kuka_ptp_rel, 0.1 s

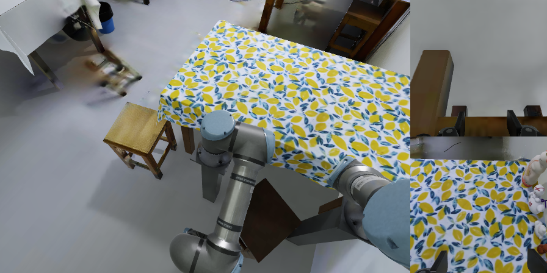R joints 77 -126 111 -103 -84 -14, 370 -226 1163, 50 -1 -87, 2 -100 3, 87. L joints 277 21 79 -150 -65 26, -220 28 112, 63 -35 -70, 48 88 0, 50. Camera -374 164 1557, 44 22 -87, 45 -89 0

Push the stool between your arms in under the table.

L: PTP_REL {A1 0.23, A2 0.08, A3 0.22, A4 -0.19, A5 0.09, A6 0.07}
L: GRIP(49.9)
